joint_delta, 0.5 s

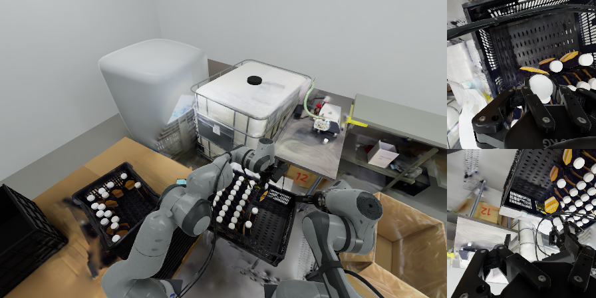R joints -3 -64 -7 -161 -2 126 -5, 349 -358 498, 50 2 -87, 1 100 2, 87. L joints -28 43 -21 -70 2 112 -93, 527 -227 298, -14 -16 -98, -77 64 0, 36. Camera -44 22 1228, 68 1 -73, 4 -100 3

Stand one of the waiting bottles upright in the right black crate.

L493549513472504578508464
